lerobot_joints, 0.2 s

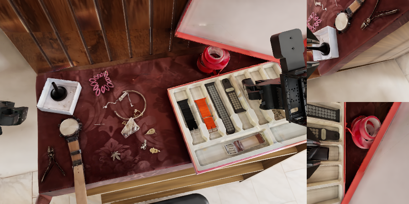R joints -96 -86 105 -132 -123 33 -50, 423 -289 46, 58 5 -81, 9 -100 0, 25. L joints -101 74 -89 -112 -60 -68 -26, 442 269 111, 43 -25 -87, 50 86 0, 29. Camera 162 23 627, 42 -9 -90, -20 -98 0
{"right_j1.pos": -95.8, "right_j2.pos": -85.9, "right_j3.pos": 104.5, "right_j4.pos": -131.9, "right_j5.pos": -123.1, "right_j6.pos": 33.1, "right_j7.pos": -49.8, "right_grip.pos": 24, "left_j1.pos": -100.9, "left_j2.pos": 73.6, "left_j3.pos": -89.2, "left_j4.pos": -112.5, "left_j5.pos": -59.9, "left_j6.pos": -68.0, "left_j7.pos": -26.1, "left_grip.pos": 27}

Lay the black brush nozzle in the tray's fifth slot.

{"right_j1.pos": -94.9, "right_j2.pos": -85.8, "right_j3.pos": 105.3, "right_j4.pos": -131.8, "right_j5.pos": -121.7, "right_j6.pos": 31.8, "right_j7.pos": -49.1, "right_grip.pos": 12, "left_j1.pos": -100.9, "left_j2.pos": 73.6, "left_j3.pos": -89.2, "left_j4.pos": -112.5, "left_j5.pos": -59.9, "left_j6.pos": -68.0, "left_j7.pos": -26.1, "left_grip.pos": 28}
